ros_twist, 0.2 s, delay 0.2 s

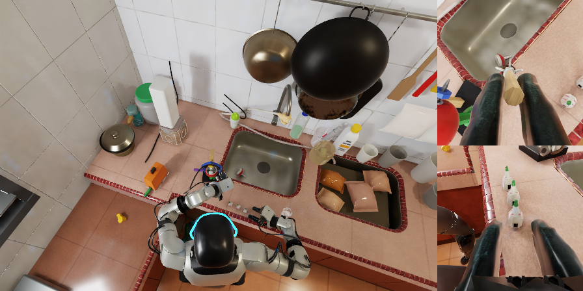R 212 -184 38, 49 77 -41, 84 -54 0, 27. L 326 -63 116, 52 -58 -62, -85 -38 -36, 12. Camera -105 -2 1131, 54 -2 -84, -1 -100 2

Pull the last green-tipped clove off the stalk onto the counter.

right_twist: {linear: {x: 0.000, y: 0.000, z: 0.002}, angular: {x: 0.01, y: -0.02, z: 0.02}}
right_gripper: {position: 0.028}
left_twist: {linear: {x: 0.045, y: -0.049, z: 0.011}, angular: {x: 0.01, y: -0.10, z: 0.04}}
left_gripper: {position: 0.000}
